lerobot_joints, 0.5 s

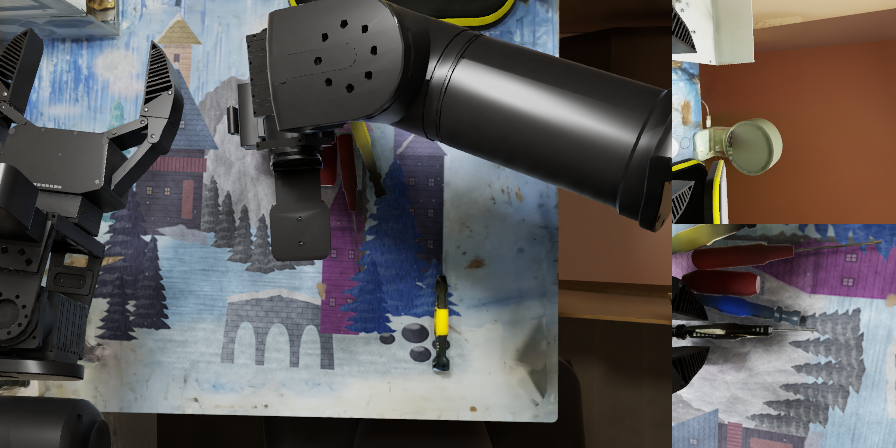R joints -67 -2 97 -59 32 -26 58, 406 102 19, 1 15 -99, 1 99 15, 21. L joints 19 11 3 -137 10 38 -6, 476 211 224, 95 -20 -26, -20 -98 1, 94. Camera 305 -17 853, 0 9 -100, -9 -99 -9
{"right_j1.pos": -67.4, "right_j2.pos": -2.2, "right_j3.pos": 97.4, "right_j4.pos": -58.7, "right_j5.pos": 32.4, "right_j6.pos": -25.5, "right_j7.pos": 58.0, "right_grip.pos": 22, "left_j1.pos": 18.9, "left_j2.pos": 10.9, "left_j3.pos": 2.9, "left_j4.pos": -136.7, "left_j5.pos": 10.2, "left_j6.pos": 37.6, "left_j7.pos": -5.8, "left_grip.pos": 100}

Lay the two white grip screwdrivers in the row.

{"right_j1.pos": -67.3, "right_j2.pos": -2.1, "right_j3.pos": 97.3, "right_j4.pos": -58.5, "right_j5.pos": 32.7, "right_j6.pos": -26.0, "right_j7.pos": 57.6, "right_grip.pos": 0, "left_j1.pos": 18.9, "left_j2.pos": 10.9, "left_j3.pos": 2.9, "left_j4.pos": -136.7, "left_j5.pos": 10.2, "left_j6.pos": 37.6, "left_j7.pos": -5.8, "left_grip.pos": 100}
